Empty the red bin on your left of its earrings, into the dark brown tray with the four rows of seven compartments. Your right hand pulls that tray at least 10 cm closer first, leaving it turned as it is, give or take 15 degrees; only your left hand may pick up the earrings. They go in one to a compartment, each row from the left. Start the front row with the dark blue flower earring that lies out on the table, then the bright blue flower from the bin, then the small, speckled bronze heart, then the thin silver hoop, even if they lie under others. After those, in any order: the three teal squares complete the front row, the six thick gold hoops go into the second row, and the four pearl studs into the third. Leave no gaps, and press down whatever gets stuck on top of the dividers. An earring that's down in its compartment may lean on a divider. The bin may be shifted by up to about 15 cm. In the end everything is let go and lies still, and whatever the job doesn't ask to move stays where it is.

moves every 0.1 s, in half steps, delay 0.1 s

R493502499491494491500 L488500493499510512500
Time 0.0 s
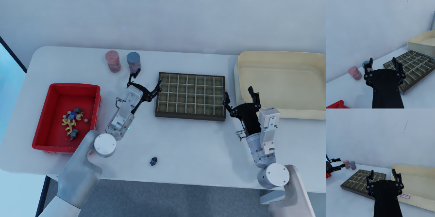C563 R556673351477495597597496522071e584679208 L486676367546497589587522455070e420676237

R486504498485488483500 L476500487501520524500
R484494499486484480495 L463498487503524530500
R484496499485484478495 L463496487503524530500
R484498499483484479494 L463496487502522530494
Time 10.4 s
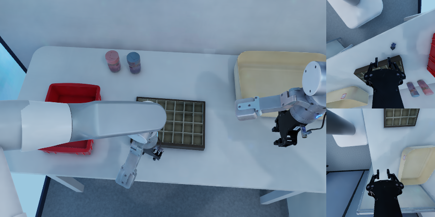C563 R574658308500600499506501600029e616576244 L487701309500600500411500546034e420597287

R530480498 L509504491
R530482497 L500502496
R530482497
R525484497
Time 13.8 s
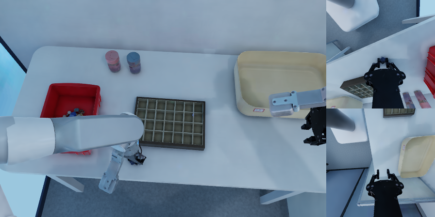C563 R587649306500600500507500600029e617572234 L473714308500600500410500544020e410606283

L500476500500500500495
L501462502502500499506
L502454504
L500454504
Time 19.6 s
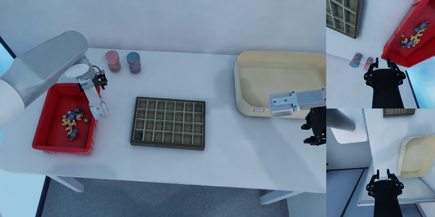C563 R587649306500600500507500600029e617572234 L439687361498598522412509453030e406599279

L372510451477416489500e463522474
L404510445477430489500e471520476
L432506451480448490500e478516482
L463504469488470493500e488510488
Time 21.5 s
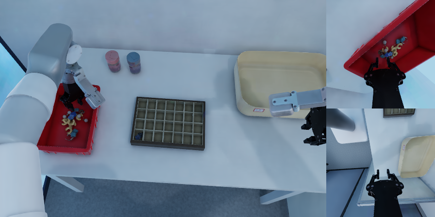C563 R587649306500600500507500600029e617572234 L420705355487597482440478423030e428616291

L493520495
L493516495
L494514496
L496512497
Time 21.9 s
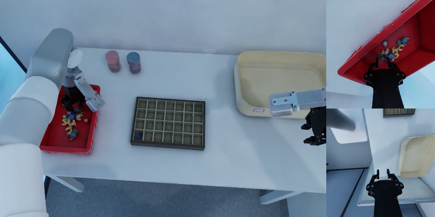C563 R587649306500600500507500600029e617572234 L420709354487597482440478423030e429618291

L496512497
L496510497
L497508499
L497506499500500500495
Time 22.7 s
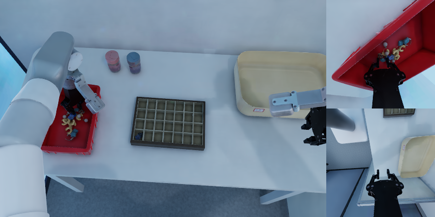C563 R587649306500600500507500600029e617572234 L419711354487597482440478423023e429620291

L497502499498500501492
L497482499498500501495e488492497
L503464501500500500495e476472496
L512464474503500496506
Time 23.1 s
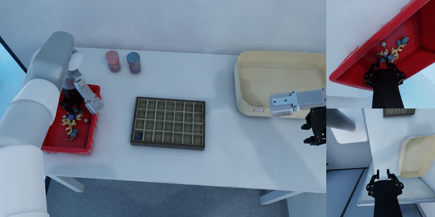C563 R587649306500600500507500600029e617572234 L419710353485597481440476423021e427618291

L510474448
L510484430
L511490432
L513494431
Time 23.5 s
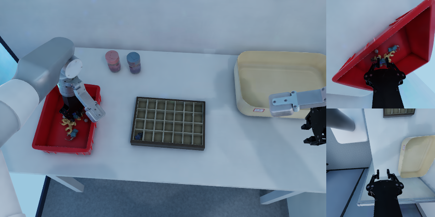C563 R587649306500600500507500600029e617572234 L421706343486597482440477423021e414607285

L513494431
L513494431
L512494434
L508512456
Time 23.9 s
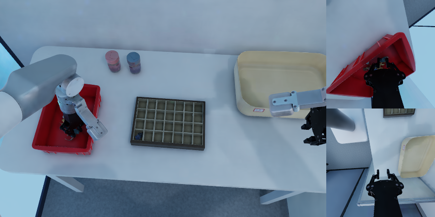C563 R587649306500600500507500600029e617572234 L424706328486597482440477423021e405601279

L505528478e488520493
L499528489e493524499
L503520492
L500510500498498501514
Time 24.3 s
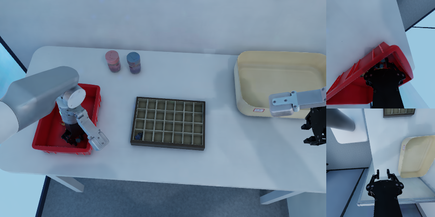C563 R587649306500600500507500600029e617572234 L425710324486597482440477423021e402602277

L499504503500498500510
L501500502500500500506
L501498502
L501486502
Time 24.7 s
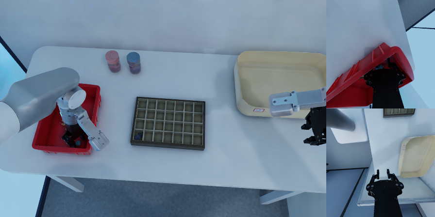C563 R587649306500600500507500600029e617572234 L425711324486597482440477423031e402603277

L501474502
L495466518506504495500
L488466535511508490500
L480466550513508489500
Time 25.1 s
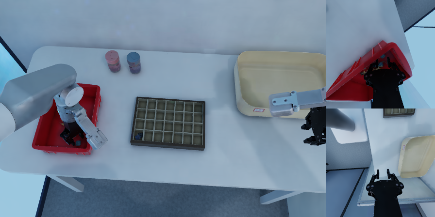C563 R587649306500600500507500600029e617572234 L425707325488598484438480424031e401601276

L476466561513506489500
L473470567513506491500
L473476562512504492500
L477480549508504494500
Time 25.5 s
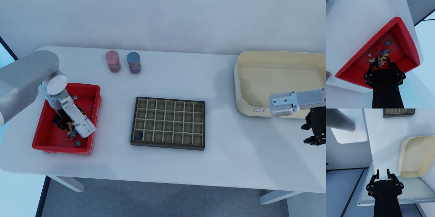C563 R587649306500600500507500600029e617572234 L420701337495600493433491427031e399601274

L484486539505504496500
L489492532505502497500
L492494529505502497500
L493494521
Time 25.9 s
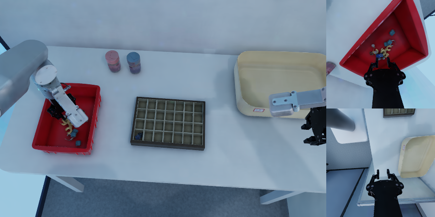C563 R587649306500600500507500600029e617572234 L417698344498600497431496428031e400601275

L494496519502502499500
L494496516
L494496516501502497500
L496496515
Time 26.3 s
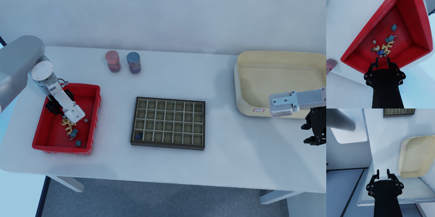C563 R587649306500600500507500600029e617572234 L415697347499600498430498429031e402602277

L496498515504502498500
L498498510
L497498504
hold
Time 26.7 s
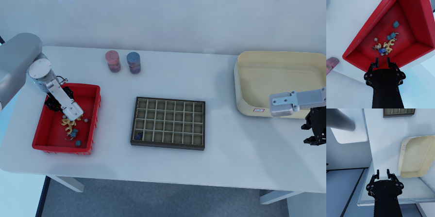C563 R587649306500600500507500600029e617572234 L415697350500600500429500430031e403602277

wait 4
L507516514500512500495
L514532529500526500495
L521542534498532501500
L521542534498532501500
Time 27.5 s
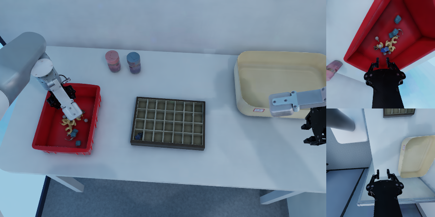C563 R587649306500600500507500600029e617572234 L416700354500600500421500439027e406605280

L514544520498518501500
L507546505
L502530499
L501520497
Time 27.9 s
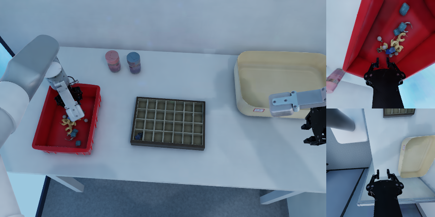C563 R587649306500600500507500600029e617572234 L418708357500600499415500448026e413611285

L502518499e499518498
L503518496e494516496
L504514494
L491506491
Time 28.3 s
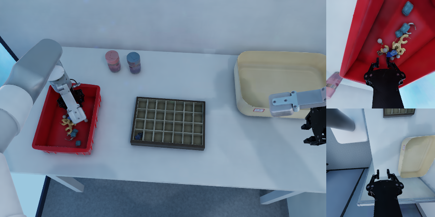C563 R587649306500600500507500600029e617572234 L418711357500600499414499449026e413614285

L488502488
L490500494
L491498495
L490498494
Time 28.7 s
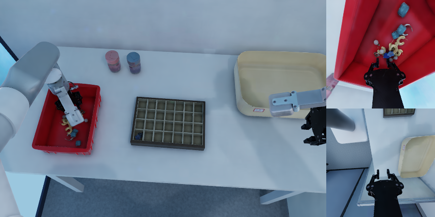C563 R587649306500600500507500600029e617572234 L417712355500600499414499448026e411614284

L488498495
L488498495
L488500493
L491500495
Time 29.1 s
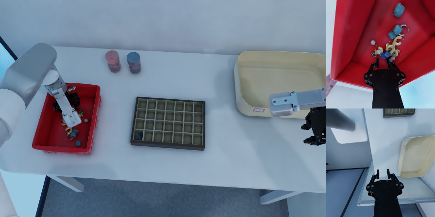C563 R587649306500600500507500600029e617572234 L415712354500600499414499448026e410614283

L495498498
hold
hold
hold
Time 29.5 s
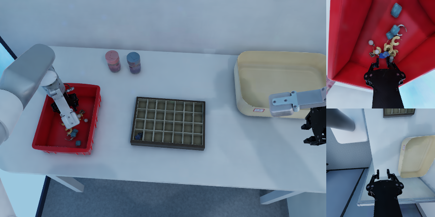C563 R587649306500600500507500600029e617572234 L414712353500600499414499448026e409613283

hold
L507500492502516499500
L514502484502532499500
L512502488499520498500
L505500496
L502502499498500501495
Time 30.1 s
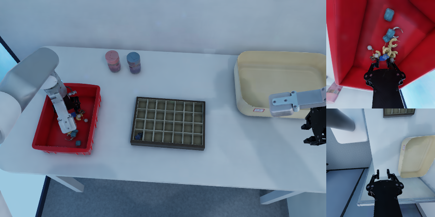C563 R587649306500600500507500600029e617572234 L415712352500600500408500460026e407612282

L502502499498500501495
L502502499500502500492
L501504497500502500492
L498500501500500500492
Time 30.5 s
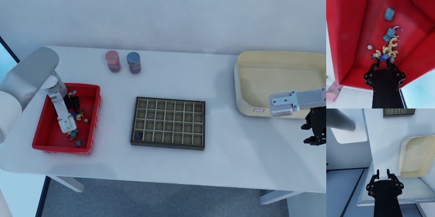C563 R587649306500600500507500600029e617572234 L415712352500600500408500461021e407612282

L498498505500500500495
L495498509500500500495
L495498513500500500506
L496490515
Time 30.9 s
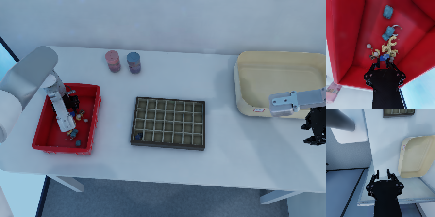C563 R587649306500600500507500600029e617572234 L414712353500600499408500460020e408612282

L498480514
L506452508
L512426507
L520416508
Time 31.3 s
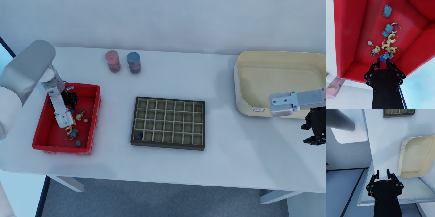C563 R587649306500600500507500600029e617572234 L415706354500600498408499460020e409610283

L519418506
L524426504
L524432504
L515460504
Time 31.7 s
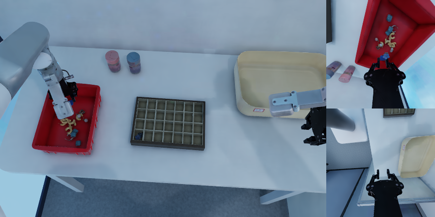C563 R587649306500600500507500600029e617572234 L419692354500600499408500460020e407603281

L503484505
hold
hold
L519502502500502500500e506498504
L573510500500508500500e520496514
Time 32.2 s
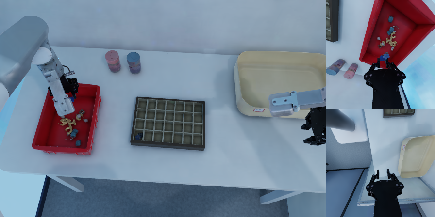C563 R587649306500600500507500600029e617572234 L421688354500600499408500460020e408600281

L647520491502516499500e541492525
L702528470502524499500e558490532
L722532445500526500500e568488534
L715532421499528498500e573490531
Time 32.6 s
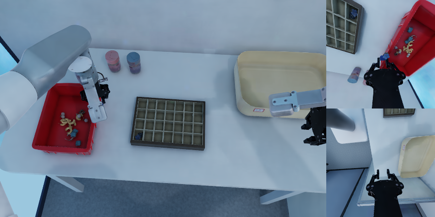C563 R587649306500600500507500600029e617572234 L450693351500600500405500469020e415599285

L686530407500526500500e568490525
L639524412500520500500e556492519
L586514438498516501500e537494511
L535504476500508500500e518498505
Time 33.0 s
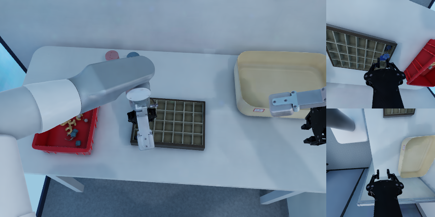C563 R587649306500600500507500600029e617572234 L483699334500600500401500483020e427597290

L512498497
L504498500
L503498501
L504498503
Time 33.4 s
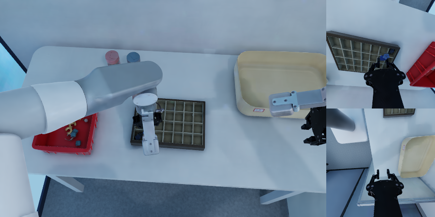C563 R587649306500600500507500600029e617572234 L485700332500600500401500485020e429597290

L502498504
hold
L501514502
L499530503
L499532498
L498524496
L499516498
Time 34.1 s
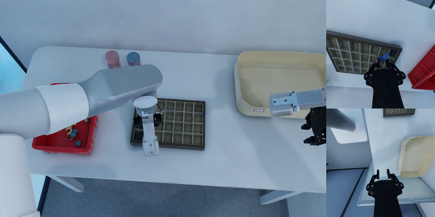C563 R587649306500600500507500600029e617572234 L486703332501600500401501485020e429599291

L499516498
L499512498498500501514
L499508498498500501511
L499504498500500500507
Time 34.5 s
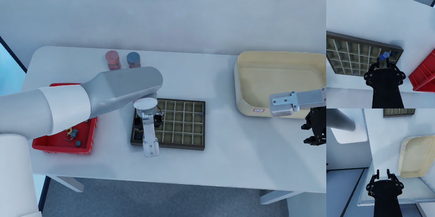C563 R587649306500600500507500600029e617572234 L485705333501600500401501485027e430600291

L499502498
L499484498
L497464499
L489442501
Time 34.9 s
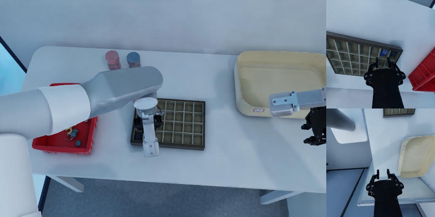C563 R587649306500600500507500600029e617572234 L485704332500600500401500485031e429599291

L482430504
L487454506
L496482506
hold
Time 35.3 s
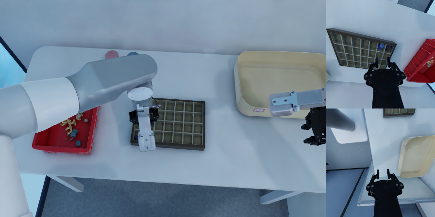C563 R587649306500600500507500600029e617572234 L483694333500600500401500485031e426594289

hold
L499500503e500500500
L494500521505504497500e497500499
L488500544513508496500e494498496
L477498562517512494500e489498496
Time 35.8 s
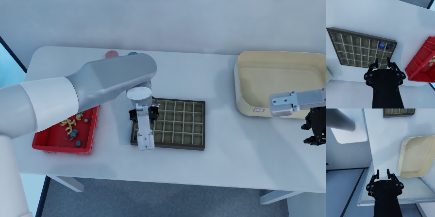C563 R587649306500600500507500600029e617572234 L483694336502600503401502488031e426594289

L468494576519516493500e486498494
L456492579519518493500e483496493
L445490574517520494500e480496492
L432490567514522497500e478496491
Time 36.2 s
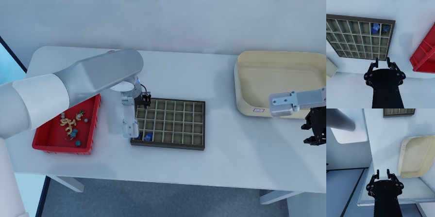C563 R587649306500600500507500600029e617572234 L477693350509598515400509503031e423594287

L421490552510522502500e478498491
L409492538504522505500e477498489
L400494522498518505500e479496488
L390494507493514508500e479496488
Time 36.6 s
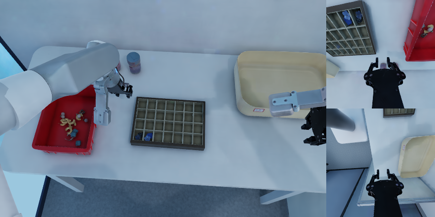C563 R587649306500600500507500600029e617572234 L461692359511598519403507522031e419593285

L386494495487510511500e480498490
L388492486486506512500e481500489
L395492480485500510500e481498489
L406492477487498509500e484498490
